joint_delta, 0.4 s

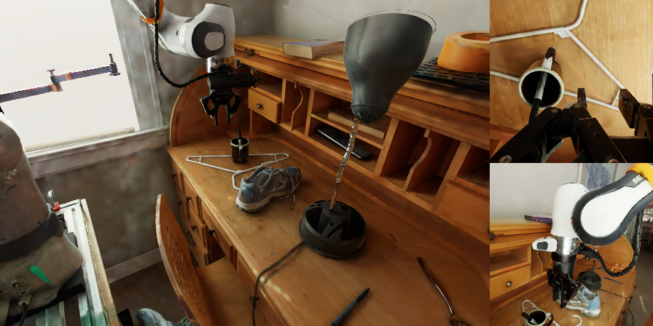R joints 19 17 1 -117 3 134 -59, 558 205 194, 1 3 -100, -97 24 0, 34. Camera 152 -532 547, 48 70 -53, 83 -56 0

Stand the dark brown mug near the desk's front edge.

R501588508584473498430501
